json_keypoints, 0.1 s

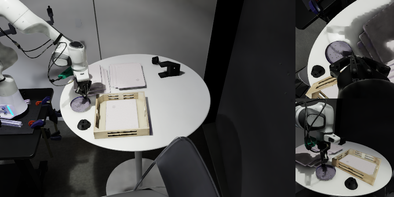R 462 -33 29, -2 1 -100, 42 91 0, 4. Camera 828 -1202 1006, 0 76 -65, 100 0 0
{"arm": {"points": [464.7, -33.2, 148.9, 456.9, -43.4, 29.0, 467.1, -21.6, 28.9]}}

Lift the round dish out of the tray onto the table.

{"arm": {"points": [472.1, -39.1, 144.9, 467.0, -48.1, 24.9, 476.2, -30.4, 24.8]}}
